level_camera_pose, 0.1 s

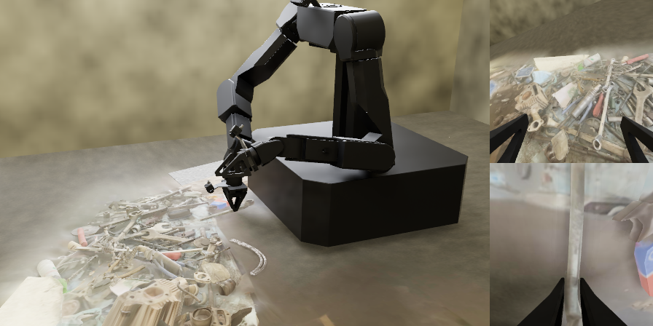R -36 842 1853, 1 100 -1, -34 1 94, 17. L -64 586 1521, -87 36 -33, -22 31 92, 99. Camera 876, 0 34 94, 100 0 0
R491711713501600499466501594017 L484647630413536467478531592099

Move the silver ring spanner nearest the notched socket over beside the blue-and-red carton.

R494714715503600501466500594000 L484646630
